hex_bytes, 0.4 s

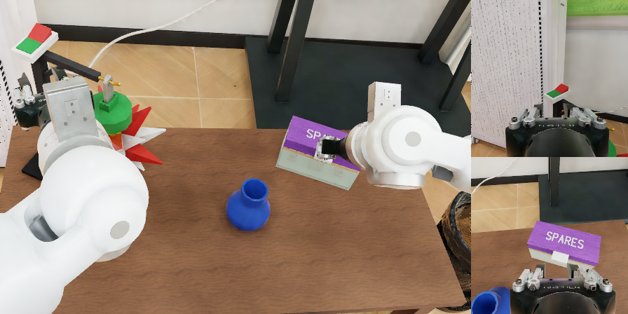R 293 706 576, 0 82 57, 100 -1 0, 36. L -188 517 507, -42 33 84, 89 0 45, 36. Camera 1130, 13 79 60, 99 -16 0

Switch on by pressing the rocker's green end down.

800800800800800800A517EF7FB7C97FD7FC7F9A51
